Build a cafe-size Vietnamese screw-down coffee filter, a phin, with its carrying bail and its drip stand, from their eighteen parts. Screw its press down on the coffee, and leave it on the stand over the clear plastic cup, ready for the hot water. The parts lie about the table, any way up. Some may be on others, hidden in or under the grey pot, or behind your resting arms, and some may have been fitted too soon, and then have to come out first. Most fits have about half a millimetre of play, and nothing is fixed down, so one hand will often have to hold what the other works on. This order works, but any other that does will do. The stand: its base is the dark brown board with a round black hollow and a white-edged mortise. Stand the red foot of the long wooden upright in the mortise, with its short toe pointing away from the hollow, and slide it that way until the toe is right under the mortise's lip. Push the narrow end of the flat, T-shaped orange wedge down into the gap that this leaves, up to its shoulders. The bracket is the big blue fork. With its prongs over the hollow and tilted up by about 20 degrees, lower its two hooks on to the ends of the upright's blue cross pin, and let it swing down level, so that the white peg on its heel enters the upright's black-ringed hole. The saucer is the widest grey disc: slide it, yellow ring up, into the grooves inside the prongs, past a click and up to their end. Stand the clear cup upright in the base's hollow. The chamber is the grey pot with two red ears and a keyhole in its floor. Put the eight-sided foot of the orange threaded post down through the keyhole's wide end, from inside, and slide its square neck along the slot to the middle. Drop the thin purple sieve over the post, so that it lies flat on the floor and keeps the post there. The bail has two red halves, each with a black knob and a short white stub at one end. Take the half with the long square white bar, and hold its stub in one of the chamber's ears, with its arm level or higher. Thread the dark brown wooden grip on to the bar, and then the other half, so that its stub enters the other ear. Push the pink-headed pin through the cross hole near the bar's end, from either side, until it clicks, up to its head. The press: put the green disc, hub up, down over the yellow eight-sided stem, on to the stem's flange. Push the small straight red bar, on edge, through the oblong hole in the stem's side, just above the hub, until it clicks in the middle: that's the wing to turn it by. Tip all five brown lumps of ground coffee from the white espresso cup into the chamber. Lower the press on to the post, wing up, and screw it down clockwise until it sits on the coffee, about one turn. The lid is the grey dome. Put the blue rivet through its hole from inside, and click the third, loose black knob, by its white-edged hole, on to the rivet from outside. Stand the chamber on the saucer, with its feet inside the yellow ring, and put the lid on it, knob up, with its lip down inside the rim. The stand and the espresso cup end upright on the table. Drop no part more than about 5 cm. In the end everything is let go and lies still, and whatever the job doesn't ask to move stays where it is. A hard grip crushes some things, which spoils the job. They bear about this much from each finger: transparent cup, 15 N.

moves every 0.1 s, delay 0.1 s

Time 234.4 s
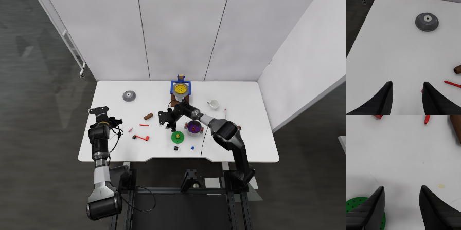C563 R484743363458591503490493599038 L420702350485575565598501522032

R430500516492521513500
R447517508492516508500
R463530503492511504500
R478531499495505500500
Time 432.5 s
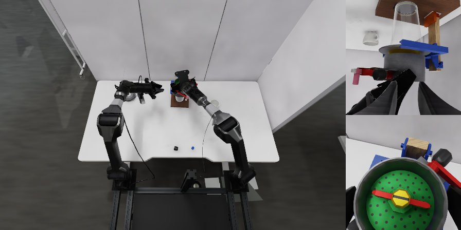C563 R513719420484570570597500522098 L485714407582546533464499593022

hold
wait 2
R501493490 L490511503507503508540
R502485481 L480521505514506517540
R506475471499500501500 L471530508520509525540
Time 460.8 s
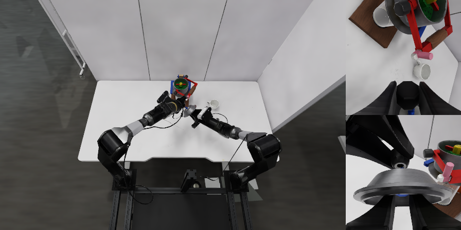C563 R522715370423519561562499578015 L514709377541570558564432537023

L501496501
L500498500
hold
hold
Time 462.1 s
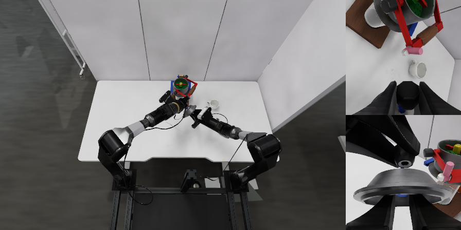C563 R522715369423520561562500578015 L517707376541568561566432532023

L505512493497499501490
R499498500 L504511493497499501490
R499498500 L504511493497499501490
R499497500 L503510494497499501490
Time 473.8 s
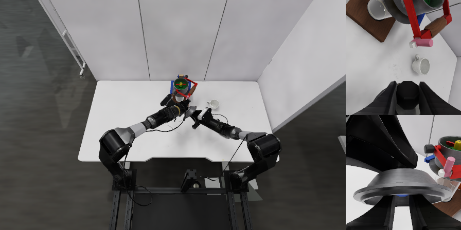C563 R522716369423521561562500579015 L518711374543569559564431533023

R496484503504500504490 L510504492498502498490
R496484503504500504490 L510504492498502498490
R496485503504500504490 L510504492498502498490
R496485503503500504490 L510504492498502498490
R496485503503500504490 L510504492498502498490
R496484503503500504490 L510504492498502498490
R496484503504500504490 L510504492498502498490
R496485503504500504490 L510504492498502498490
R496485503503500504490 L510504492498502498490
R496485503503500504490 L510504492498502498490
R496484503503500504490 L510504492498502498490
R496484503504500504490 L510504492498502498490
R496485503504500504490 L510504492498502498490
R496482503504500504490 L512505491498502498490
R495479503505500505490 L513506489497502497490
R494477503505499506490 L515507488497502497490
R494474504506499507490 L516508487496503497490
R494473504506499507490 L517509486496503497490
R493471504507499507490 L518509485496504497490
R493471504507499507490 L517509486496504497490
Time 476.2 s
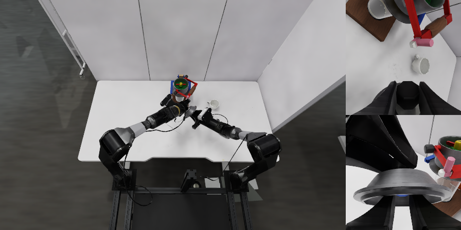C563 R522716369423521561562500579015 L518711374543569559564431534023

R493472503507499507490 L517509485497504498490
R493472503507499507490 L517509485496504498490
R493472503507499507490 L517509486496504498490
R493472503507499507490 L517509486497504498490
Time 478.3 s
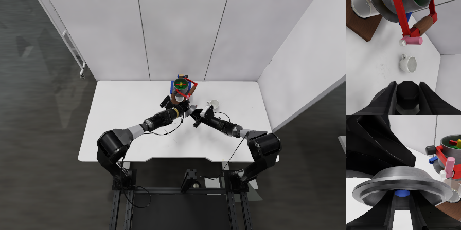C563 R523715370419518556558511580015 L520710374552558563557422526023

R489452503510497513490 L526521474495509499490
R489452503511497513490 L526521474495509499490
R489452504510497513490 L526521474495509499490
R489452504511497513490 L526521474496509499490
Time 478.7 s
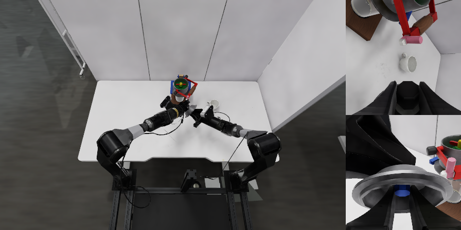C563 R522715369419518556558512581015 L520710374552559562557422526023

R489452504511497513490 L526522474496509499490
R489452504511497513490 L526521474495508499490
R489452503511497513490 L526521475495508499490
R489452503511497513490 L526521474495509500490
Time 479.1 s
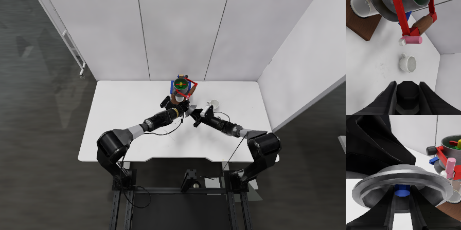C563 R522715370419518556558512580015 L520710374552558562557422526023

R492463502508498510490 L519518480496507500490
R494474501506498507490 L513513486497504500490
R497483501504499504490 L508509490498502500490
R499492500502500502490 L503505495499501501490
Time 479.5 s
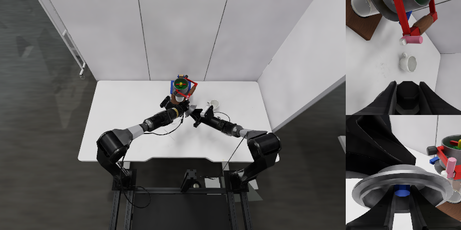C563 R522715369419518556558512581015 L520710374552558562557422526023

R500498500500500501490 L499503498499500501490
R501503500499501499490 L496501502500499501490
R502505500498501499490 L495500503
R503508500498501498490 L494499504500498501490
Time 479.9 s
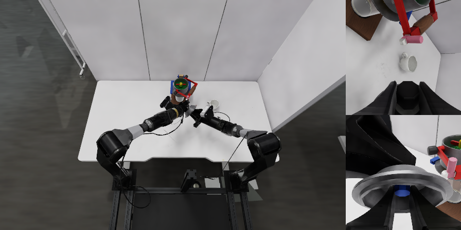C563 R522715369419518555558511581015 L519710374552559562557422525023

R503507500498501498490 L494499504
R502507500 L494499504
R502507499 L494499504
R502506500 L494499504
R503506500 L494499504
R503507500 L494499504
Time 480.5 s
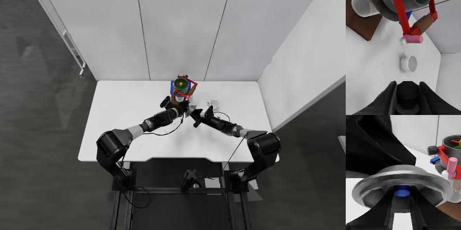C563 R522715369419518555558511581015 L519710374552559562558422525023

R502506500 L495499504
R502506499 L495499504
R502506500 L495499504
R502505500 L496499504
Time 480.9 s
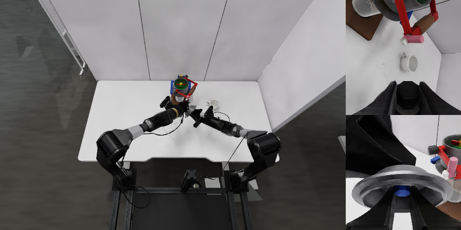C563 R522715369419519555558511581015 L519710373552559562558422526023

R502505499 L496499503
R501504499 L497499503
R501504500 L497498503
R501504500 L498498503
R502503500 L499498502
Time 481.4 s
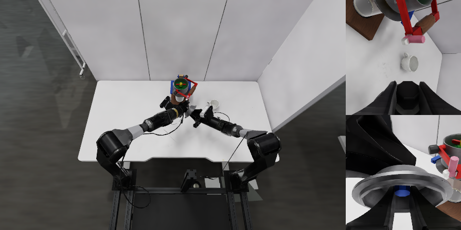C563 R522715369419519555557511581015 L519711373551559562558423526023

R501503500 L499498502
R501503500 L499498502
R501503500 L499498502
R501503500 L499498502
R501502500 L499498502
R501502500 L499499501
R501502500 L499499501
R501502500
R501502500
R501502500
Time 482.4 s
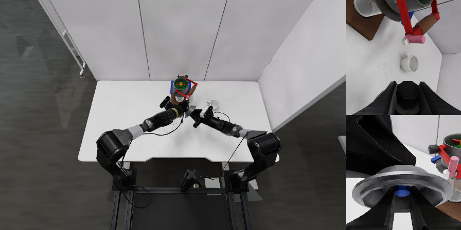C563 R522715369419519555558511581015 L519711373551559562558423526023

R501502500
R501502500499500500515
R501502500500500500515
R501502500500500500513
R497496499 L506498497
R496494499 L510497494500502498490
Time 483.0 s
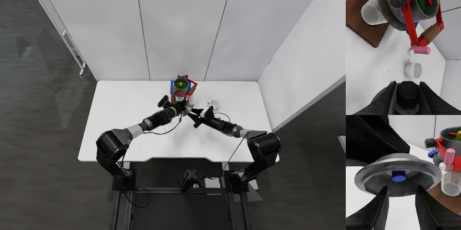C563 R523717369420522556559512580029 L516711376548561564558424528023

R496495499 L509497495501502498490
R497495499 L508497496
R497496499 L505497498
R498497500 L503498499
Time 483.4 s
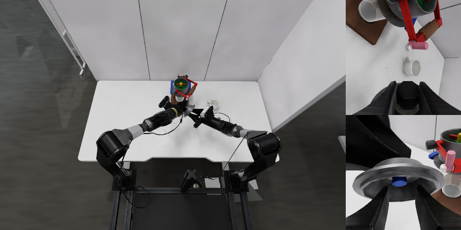C563 R523716369419520556559513580029 L517711374549560563558423528023

R499498500 L502499499
hold
hold
hold
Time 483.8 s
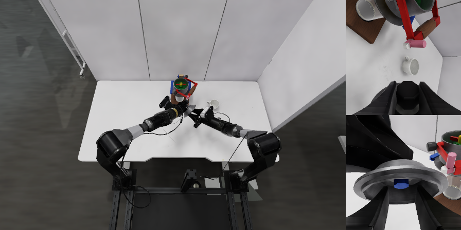C563 R523716369419520556558512580029 L518711374550559563558423527023

hold
R510497494 L500496501501501500490
R521495487500501499500 L500493502503501500490
R539492499501510495500 L501481507507502499490
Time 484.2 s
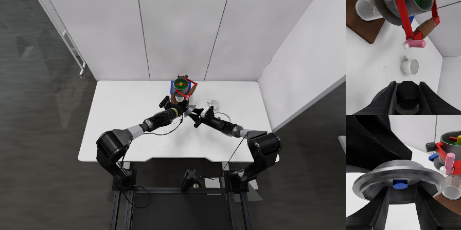C563 R525715369420519557559512580029 L518710374550559563558423526023

R551490513503518492500 L502470511510503498490
R564489526502526488500 L503452525520508501490
R573490532501531487500 L502438538530512505490
R579489528499534487500 L500441549538516514490
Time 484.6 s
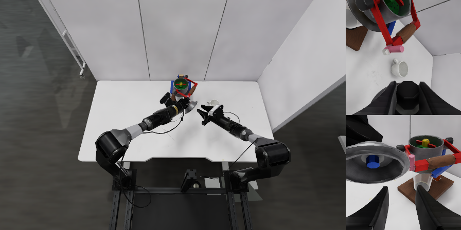C563 R543711375436524573576502565029 L520699380556548568559420508023

R582487524498535488500 L498452555542517521490
R585484515496535489500 L497476556542518529490
R586483507495535491500 L495493556540518533490
R585485494492534493500 L492508553538518535490
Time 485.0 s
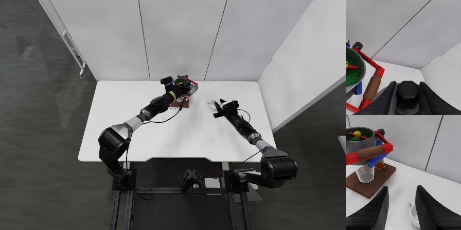C563 R569706381471532590594492533029 L520687398562529573573444461023

R584487484489534495500 L490515551536518536490
R579490470486533499500 L488521544532516533490
R575492459484533502500 L487525538528515530490
R560496445481530507500 L490524525520510520490
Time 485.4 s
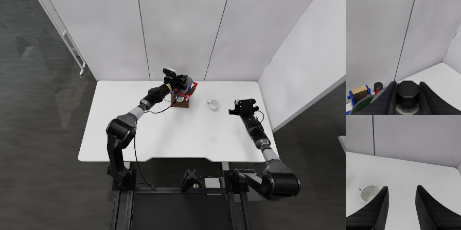C563 R595702374507544590599489497029 L517694412567526570573491433023

R547499436479526510500 L493522516512506512490
R526502439481519512500 L496517509506503505490
R512503445484513512500 L497514506
R500502452487507512500 L496510505
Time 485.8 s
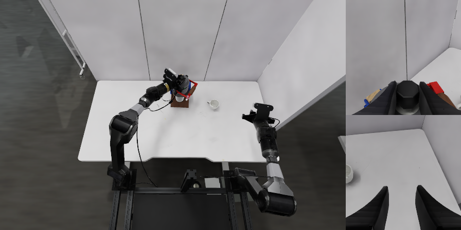C563 R607701356522562575597498474029 L516700415570525567568506427023

R494501455488505512500 L495508505
R492501470492502509500 L495505504
R494501483496501505500 L495504504
R497500492 L496504504
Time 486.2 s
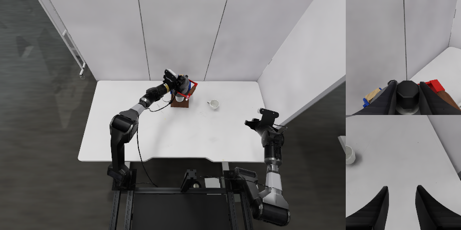C563 R605701346518571569595505470029 L516701415570525567568507427023

R499499495 L495504504
R499500495 L496503503
R499500495 L498502502
R500500496
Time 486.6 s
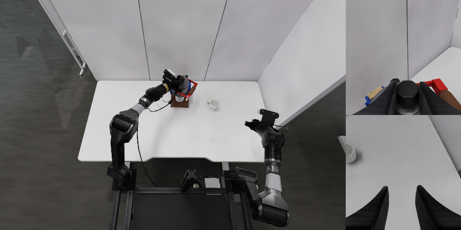C563 R605701345518570569595505470029 L515702416569525568569506428023

R500501498
hold
hold
hold
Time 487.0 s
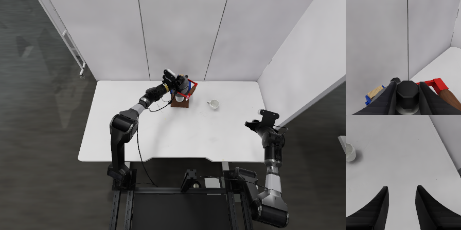C563 R605701345518571568595505470029 L515702416569526568569505428023

L500501501498500497490
L499502501495500495490
L499504501496500495490
L499504501497500496490
L500503501
L500502500
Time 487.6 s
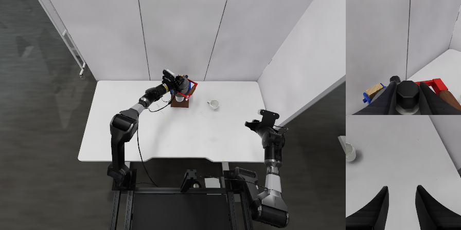C563 R605701345518571568595505470029 L515703417570525567570499428023

hold
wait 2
L501502499
L503504498
L502505498
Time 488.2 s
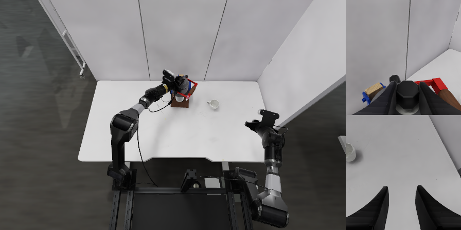C563 R605701345518571568595505470029 L515704417570525567570499428023

L503506498
L503504498
L503502498
L503501498
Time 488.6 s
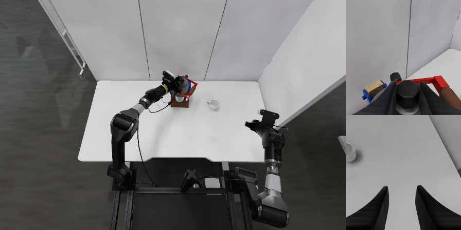C563 R605701345518571568595505470029 L515705417569525567570499428023

L503500498
L503500498
L503500498
L503500499
L502500499
hold
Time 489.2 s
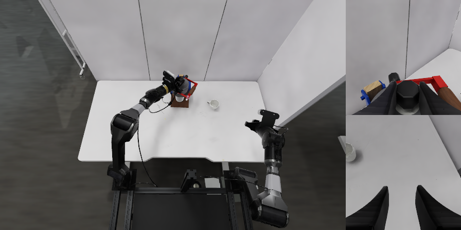C563 R605701345518571568595505470029 L515705416570525567570499428023

hold
L500499500501500501518
L500499500501500501518
L500499500500500500515
hold
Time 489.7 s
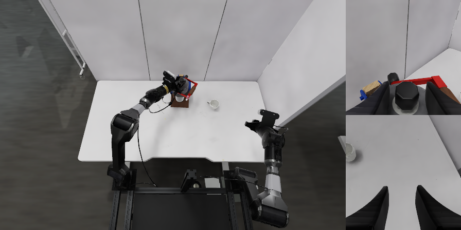C563 R605701345518571568595505470029 L516705416570525567569499428040

hold
hold
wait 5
L491492493
L484484486
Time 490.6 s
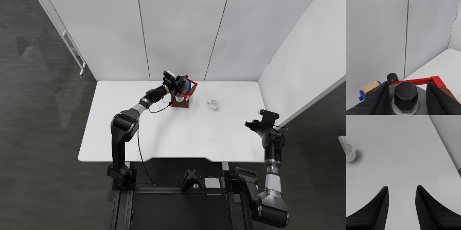C563 R605701345518571568595505470029 L515704416570525567569499428040

L468477486501495501500
L456475489501491502500
L438476497501483503500
L425478503501477504500
